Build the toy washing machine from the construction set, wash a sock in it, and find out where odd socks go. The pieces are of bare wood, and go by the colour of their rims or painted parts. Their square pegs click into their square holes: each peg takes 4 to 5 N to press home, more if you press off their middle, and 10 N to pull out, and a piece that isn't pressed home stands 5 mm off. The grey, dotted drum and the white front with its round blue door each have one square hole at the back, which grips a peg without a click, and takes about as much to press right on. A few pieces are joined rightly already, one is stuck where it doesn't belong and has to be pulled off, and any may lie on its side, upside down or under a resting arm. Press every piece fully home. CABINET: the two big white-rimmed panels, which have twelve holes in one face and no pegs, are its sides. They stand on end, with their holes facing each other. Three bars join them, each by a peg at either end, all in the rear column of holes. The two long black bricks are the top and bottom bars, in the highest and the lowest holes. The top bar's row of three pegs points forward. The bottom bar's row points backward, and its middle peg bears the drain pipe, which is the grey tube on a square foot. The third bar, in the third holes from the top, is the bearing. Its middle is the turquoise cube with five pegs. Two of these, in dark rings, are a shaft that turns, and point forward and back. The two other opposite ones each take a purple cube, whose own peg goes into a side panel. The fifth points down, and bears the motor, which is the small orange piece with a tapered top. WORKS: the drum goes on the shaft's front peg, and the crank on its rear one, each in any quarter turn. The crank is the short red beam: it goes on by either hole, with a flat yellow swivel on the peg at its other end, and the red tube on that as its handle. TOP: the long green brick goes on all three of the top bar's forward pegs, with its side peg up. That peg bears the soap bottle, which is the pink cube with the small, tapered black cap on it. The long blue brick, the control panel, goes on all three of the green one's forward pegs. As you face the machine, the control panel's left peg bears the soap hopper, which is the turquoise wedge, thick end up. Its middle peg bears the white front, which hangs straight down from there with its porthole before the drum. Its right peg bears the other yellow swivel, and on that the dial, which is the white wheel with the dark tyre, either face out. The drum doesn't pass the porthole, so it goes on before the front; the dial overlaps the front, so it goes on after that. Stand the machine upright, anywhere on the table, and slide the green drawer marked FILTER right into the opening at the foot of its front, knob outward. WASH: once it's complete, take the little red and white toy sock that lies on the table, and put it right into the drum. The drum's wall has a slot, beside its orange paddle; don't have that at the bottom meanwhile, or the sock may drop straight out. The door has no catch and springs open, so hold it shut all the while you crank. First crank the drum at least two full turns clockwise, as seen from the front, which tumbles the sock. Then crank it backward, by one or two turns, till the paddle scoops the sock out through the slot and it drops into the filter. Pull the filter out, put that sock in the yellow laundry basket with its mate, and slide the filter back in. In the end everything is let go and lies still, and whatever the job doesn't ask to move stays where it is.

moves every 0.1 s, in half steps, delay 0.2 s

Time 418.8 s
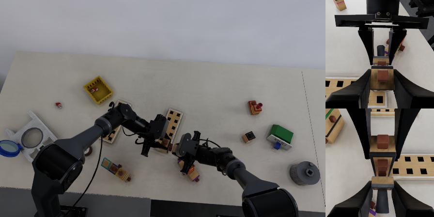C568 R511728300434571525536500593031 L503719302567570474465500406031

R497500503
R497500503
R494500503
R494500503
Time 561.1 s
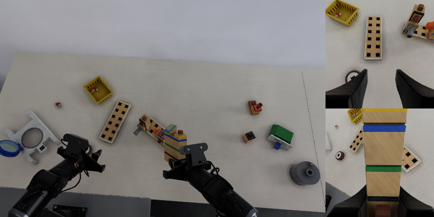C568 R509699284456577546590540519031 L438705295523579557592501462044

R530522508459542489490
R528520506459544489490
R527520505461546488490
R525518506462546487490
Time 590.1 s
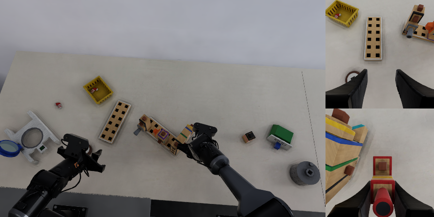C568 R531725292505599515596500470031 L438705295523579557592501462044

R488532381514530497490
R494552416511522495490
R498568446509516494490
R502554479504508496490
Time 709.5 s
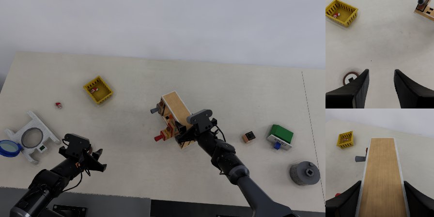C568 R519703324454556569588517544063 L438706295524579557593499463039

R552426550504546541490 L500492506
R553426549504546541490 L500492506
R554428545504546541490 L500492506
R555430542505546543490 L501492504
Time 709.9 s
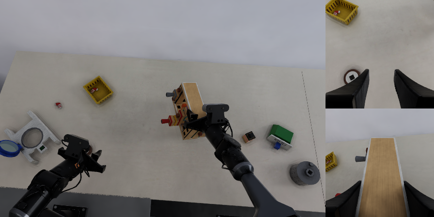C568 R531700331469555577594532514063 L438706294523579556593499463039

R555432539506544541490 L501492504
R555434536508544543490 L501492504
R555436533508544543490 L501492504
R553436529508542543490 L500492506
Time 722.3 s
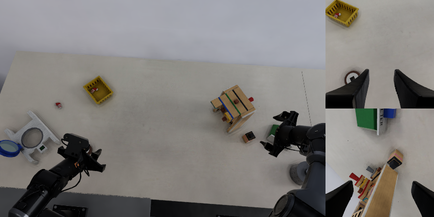C568 R598705311486590541457532415096 L438705295523579557593500462039

R576532449495424457500
R574530447494424459500
R573530446492424460500
R572530444491424462500
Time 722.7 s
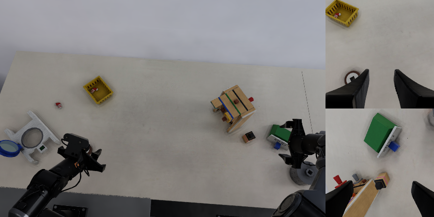C568 R610709303492593536502536407096 L438705295523579557593500462039

R570528443489422463500
R567528440489422466500
R566526442488420467500
R562526440485422470500
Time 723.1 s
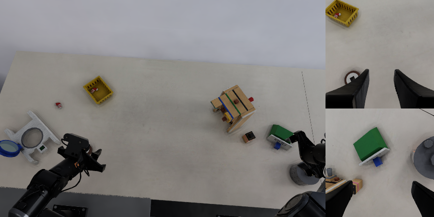C568 R621713293497595530546528416096 L438705295523579557593500462039

R560524441483422471500
R552522444485428476500
R547520448486434480500
R540518455488442481500
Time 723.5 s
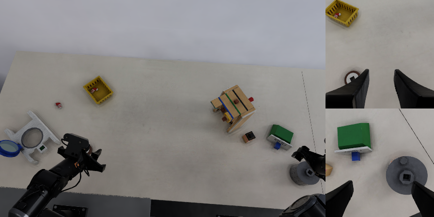C568 R630716283500597523580513442096 L438705295523579557593500462039

R535518461488448484500
R522514476493466490500
R514510489496482496500
R507506499499492499500
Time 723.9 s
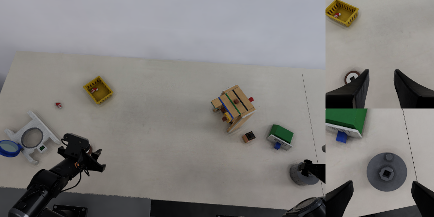C568 R636718276503598517595502469096 L438705295523579557593500462039

R504506501
R504504501
R504504501
R504504501
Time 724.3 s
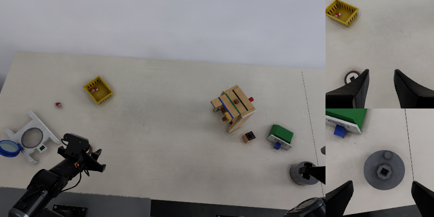C568 R637719275503599516596501473096 L438705295523579557593500462039

R504504501
R504504501
R504502501
R504500501
R504498501
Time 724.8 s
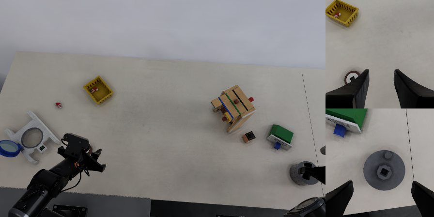C568 R637719275503599516597502474096 L438705295523579557593500462039

R503498500
hold
R503498500
R503498503
R503498503
R501498501
hold
R501496501
R501496501
R501496501
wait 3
R504494499503514503500
R507490496506528509500
R504494493508542517500
R499502493508550526500
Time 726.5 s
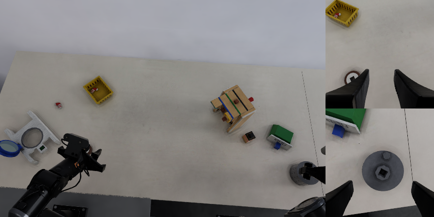C568 R638719275504599517596501472096 L438705295523579557593500462039

R490508496509556533500
R490510498509562535500
R490510498509568538500
R492510500511574540500
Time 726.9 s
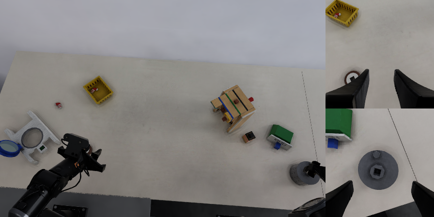C568 R640719273499598520585512448096 L438705295523579557593500462039

R492510500509576541500
R491508503511576543500
R491508503511576543500
R493506501512576541500
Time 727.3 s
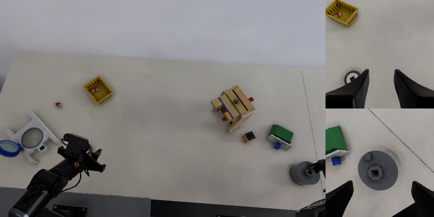C568 R640720272489596526554528421096 L438705295523579557593500462039

R491506503512576541500
R491506503511574543500
R490506504512574544500
R489506503512574547500
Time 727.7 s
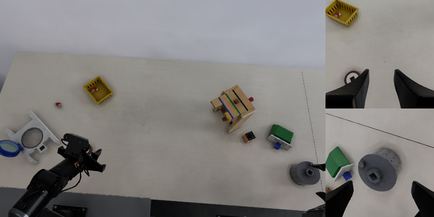C568 R640722272484592537510539408096 L438705295523579557593500462039

R486506503512574547500
R484506501512574547500
R484506504512574547500
R486504505512574547500
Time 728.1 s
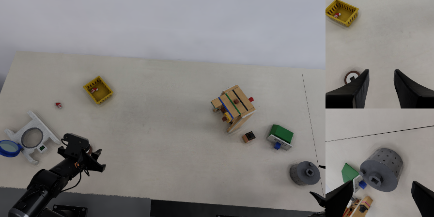C568 R641722271483586549465541416096 L438705295523579557593500462039

R489506505512574547500
R491506506513574545500
R494506503513574545500
R497504503512574544500
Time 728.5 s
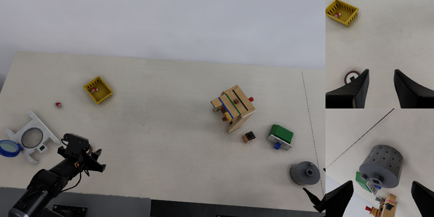C568 R639723271485579559427531440096 L438705295523579557593500462039

R499502501511570540500
R499500499509566538500
R498508510509556533500
R497518523508548528500
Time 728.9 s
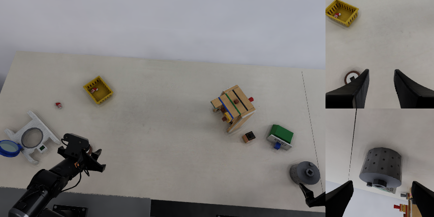C568 R639725270493574567404514474096 L438705295523579557593500462039

R497514523507532518500
R494508517505518511500
R493502513504508507500
R489502511503504506500
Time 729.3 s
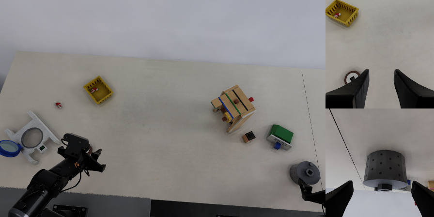C568 R640727271501572570400503498096 L438705295523579557593500462039

R489502511503502506500
R489500511503502506500
R490500510503502506500
R490500510503502506500
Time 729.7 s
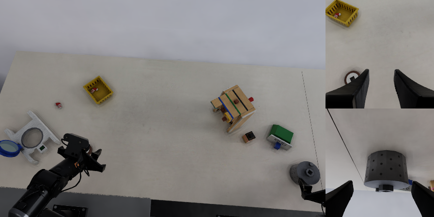C568 R640728271502572570400503500096 L438705295523579557593500462039

R490500510503502506500
R490500510503502506500
R490500510503502506500
R491500508
R493500507
R496498504
hold
